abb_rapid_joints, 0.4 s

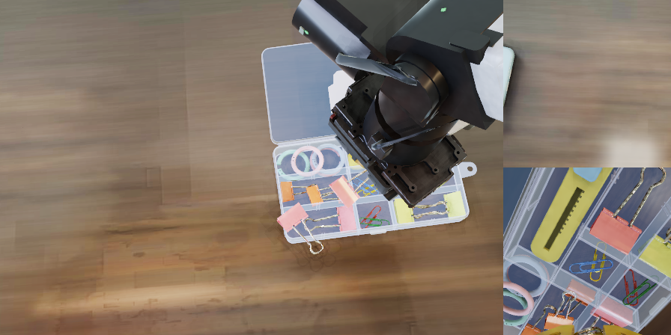R joints 41 102 70 -52 0 98, 257 -83 72, 8 8 -99, -83 -55 -11, 10. L joints 14 76 97 -84 7 12, 270 354 321, 48 -1 -88, -1 -100 1, 94. Camera 12 17 707, 37 1 -93, -7 -100 -4
T_ROB_R: MoveAbsJ [41.1,101.7,70.1,-51.8,0.3,97.6], vmax, fine, tool0;
T_ROB_R: g_MoveTo 10.1;
T_ROB_L: MoveAbsJ [13.6,75.7,97.3,-83.8,7.3,12.3], vmax, fine, tool0;
T_ROB_L: g_MoveTo 93.8;

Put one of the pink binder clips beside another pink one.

T_ROB_R: MoveAbsJ [37.6,92.4,62.6,-46.4,-2.6,59.2], vmax, fine, tool0;
T_ROB_R: g_MoveTo 6.3;
T_ROB_L: g_MoveTo 94.0;
